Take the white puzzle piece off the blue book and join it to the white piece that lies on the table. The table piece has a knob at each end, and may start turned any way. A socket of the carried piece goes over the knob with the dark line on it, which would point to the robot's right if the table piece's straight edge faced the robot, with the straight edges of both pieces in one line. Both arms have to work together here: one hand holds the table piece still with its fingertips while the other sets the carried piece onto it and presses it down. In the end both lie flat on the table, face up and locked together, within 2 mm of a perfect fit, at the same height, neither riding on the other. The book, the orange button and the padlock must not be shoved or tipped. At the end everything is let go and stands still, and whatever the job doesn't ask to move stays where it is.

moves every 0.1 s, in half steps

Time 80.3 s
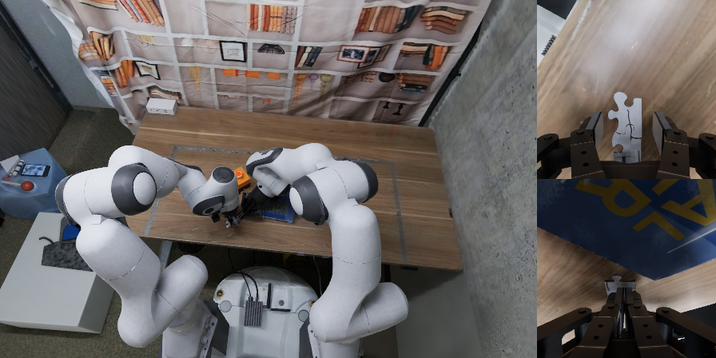C558 R476803391440570462553499415001e543668345 L465802386497600499448500586044e416652332

R500512504 L502486496
R498504502 L502478496
R498498500 L500468496
R496494500 L494462497
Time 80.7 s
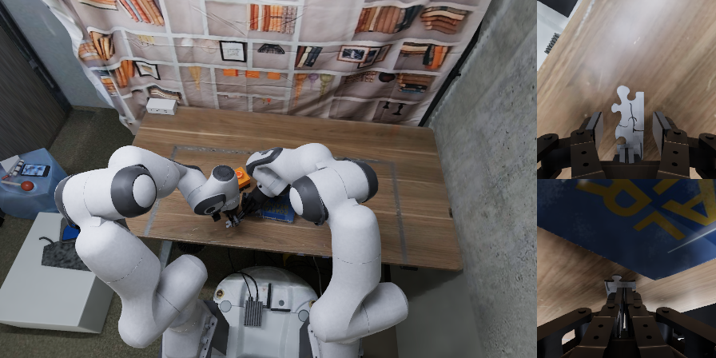C558 R476803391440570462553499415001e543668345 L466800386498600498448501586044e417651330

R496490498 L489458495
R496480498 L485450493
R496470498 L483444492
R504462502 L481442492500500502540
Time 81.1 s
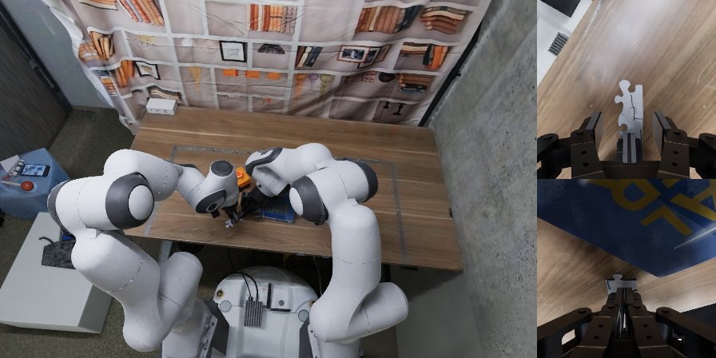C558 R475802392440570462553500415001e543667345 L466792386499600498448501585046e418647322

R512454503 L481444492500500502540e462488439
R523446506 L483454492500500502537e447500453
R531438507 L491462493500500498529
R539434504496500496540 L498472496502500496521
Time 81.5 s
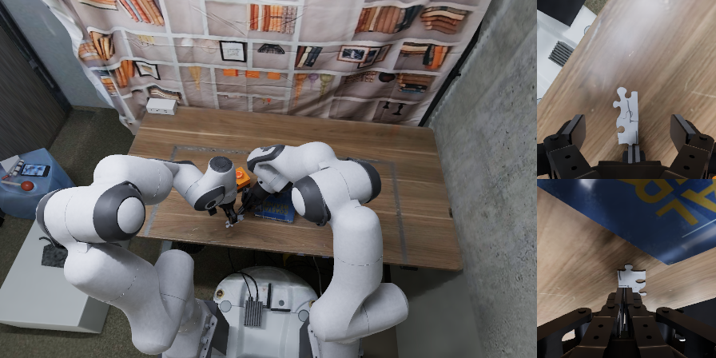C558 R476798395438570464552503415003e544666344 L464786385496600498448499586077e416645316

R542434502495498494540 L502480498502500496512
R540442496495498494540 L502486498
R535450491493496495540 L502490500e453516496
R529462483493496493540 L502490500e455514496
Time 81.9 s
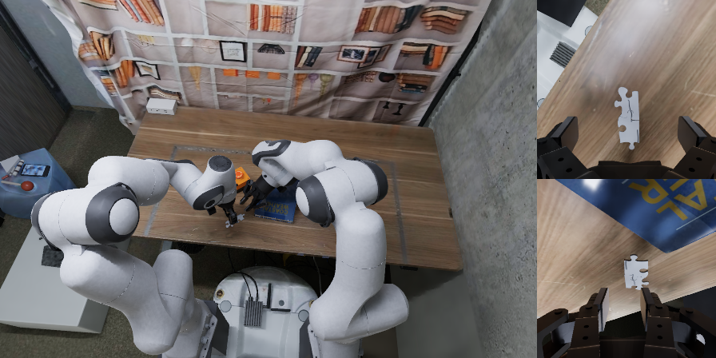C558 R479792399438570465552504415033e546663342 L464785384496600498449500586085e413646315

R522472478493496493540 L502490502
R518478476493496493540 L504490502502496496500
R516480476493496493539 L502492502
R516480476493498493531 L500496502
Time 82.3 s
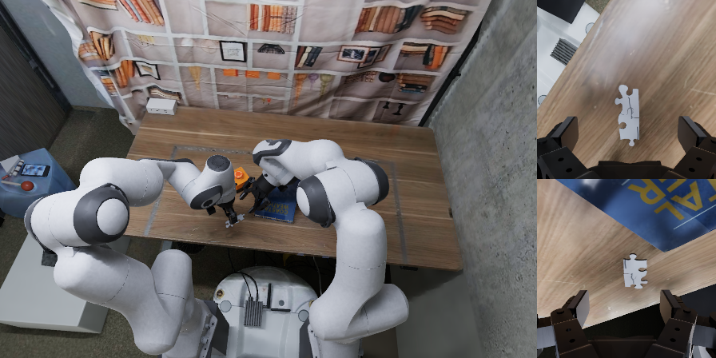C558 R480792399438570465552504415062e547663342 L464784385498600499449500586085e409647315

R516480476493498495523
R514480481493498495515
R511484485496498496506
R507492489
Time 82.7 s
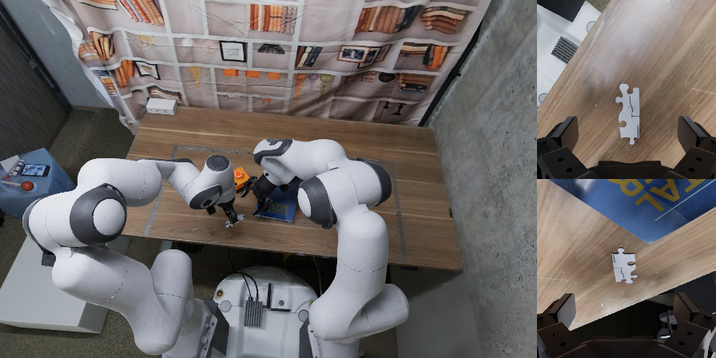C558 R482789396440570462553499415085e547661340 L464784384498600499448500585085e407648314

R501498494
R498504496
R498506500
R496504502
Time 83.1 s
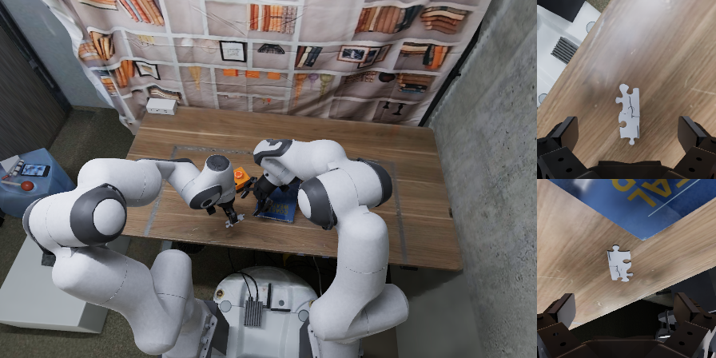C558 R482788395441571462553499415085e547660339 L464784384498600499448500585085e408648314

R498504504
R499504506
R499504506
R498504504
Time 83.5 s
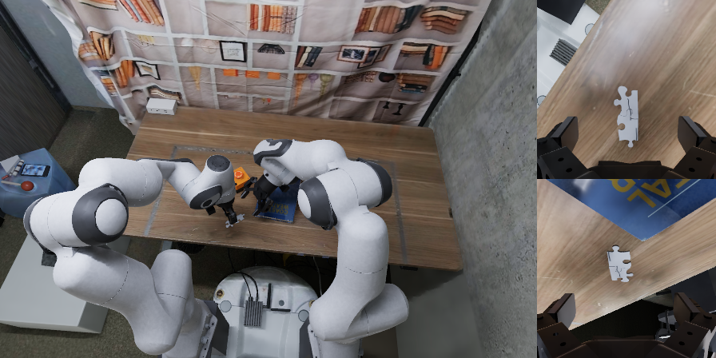C558 R482789395441571462553499415085e547660339 L463784385497600499448500585085e408647314

R496504504 L504500502
R496504504 L504500502
R496504504
R496504504
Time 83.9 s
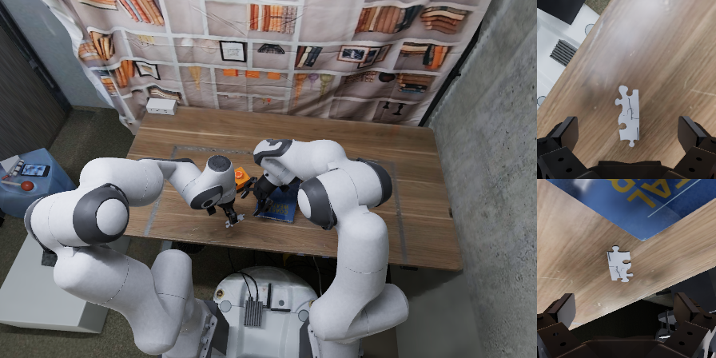C558 R482789395441571462553499415085e547660339 L464784384497600499449499586085e409647315

R496502504
R496502504
R496502504
R498500504
hold
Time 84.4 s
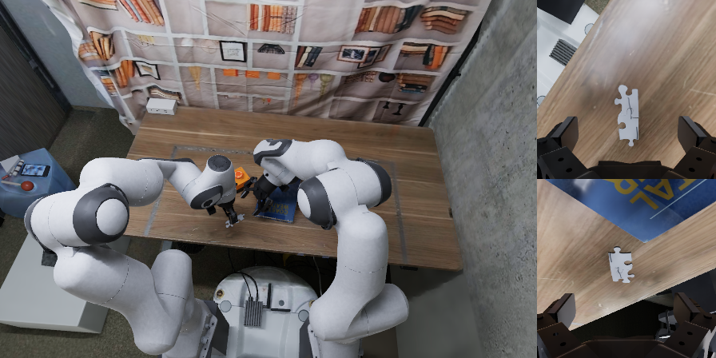C558 R482789396441571462553499415085e547661339 L464784385497600499448499586085e409647315

hold
hold
hold
hold
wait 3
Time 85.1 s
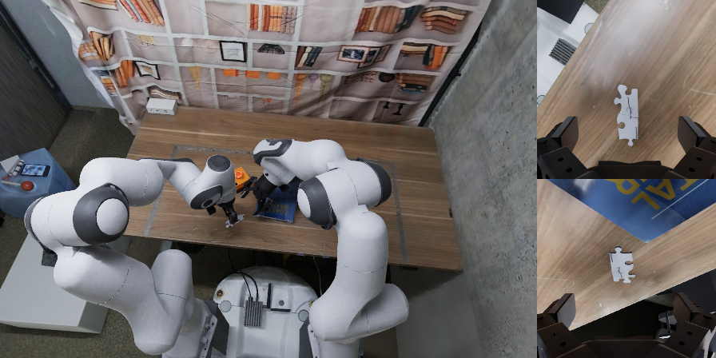C558 R482789396441571462553499415085e547661339 L464784385497600499448499586085e409647315

hold
hold
hold
hold
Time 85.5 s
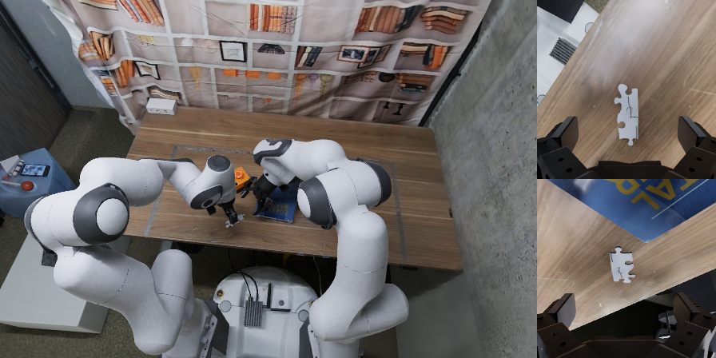C558 R482789396441571462553499415085e547661339 L464784385497600499448500585085e409647315

hold
hold
hold
hold
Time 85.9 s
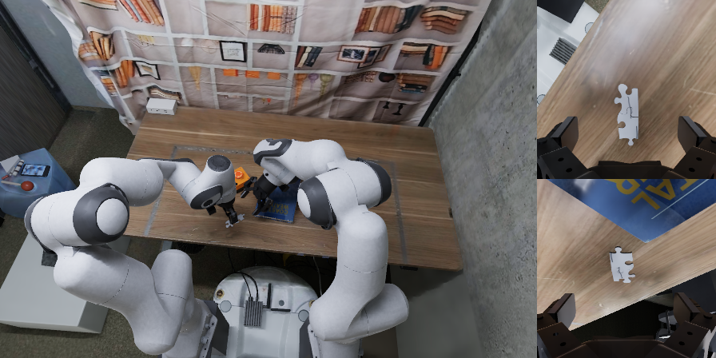C558 R482789396441571462553499415085e547661339 L464784385497600499448500585085e409647315

done
